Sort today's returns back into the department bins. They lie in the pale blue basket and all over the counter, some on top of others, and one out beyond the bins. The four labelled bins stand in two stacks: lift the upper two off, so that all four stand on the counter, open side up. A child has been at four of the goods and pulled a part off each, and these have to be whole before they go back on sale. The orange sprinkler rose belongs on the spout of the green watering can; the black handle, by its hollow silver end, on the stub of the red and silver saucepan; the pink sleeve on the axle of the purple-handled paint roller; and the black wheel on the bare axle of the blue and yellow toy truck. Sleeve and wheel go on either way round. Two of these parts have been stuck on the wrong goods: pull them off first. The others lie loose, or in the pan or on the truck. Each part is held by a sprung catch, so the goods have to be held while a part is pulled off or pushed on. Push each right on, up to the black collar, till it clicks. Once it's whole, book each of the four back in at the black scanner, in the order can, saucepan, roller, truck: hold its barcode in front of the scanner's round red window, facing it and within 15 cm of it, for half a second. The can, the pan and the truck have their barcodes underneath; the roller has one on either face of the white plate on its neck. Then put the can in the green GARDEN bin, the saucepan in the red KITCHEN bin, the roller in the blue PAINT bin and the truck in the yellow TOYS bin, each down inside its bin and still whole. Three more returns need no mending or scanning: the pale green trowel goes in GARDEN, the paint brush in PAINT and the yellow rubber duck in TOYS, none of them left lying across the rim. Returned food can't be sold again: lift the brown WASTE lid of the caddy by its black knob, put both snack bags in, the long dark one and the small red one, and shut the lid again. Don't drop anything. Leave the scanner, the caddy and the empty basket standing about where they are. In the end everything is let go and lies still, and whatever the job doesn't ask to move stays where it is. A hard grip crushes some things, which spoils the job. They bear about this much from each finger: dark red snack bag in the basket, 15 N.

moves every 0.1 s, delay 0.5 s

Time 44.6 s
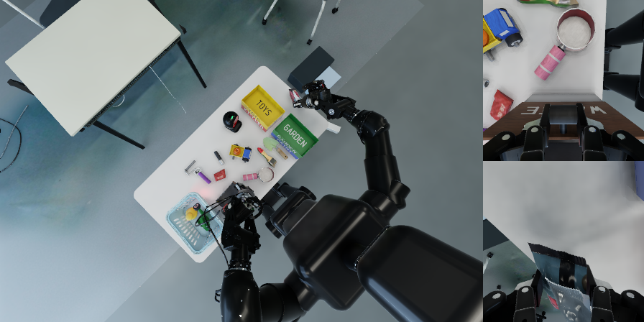C584 R585745366484591538406499465045e623652297 L509702236517597519428499569029e497599178

hold
hold
hold
hold
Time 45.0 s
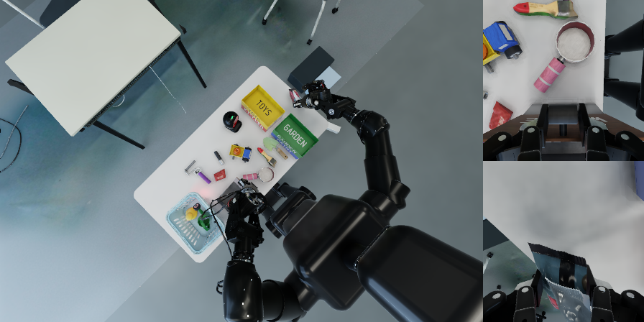C584 R585745366484591538406499465045e623652297 L512704240518596520428499570039e498601182

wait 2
L499491499
L499484499
L497482500
L498489501
L498490501
L498490500
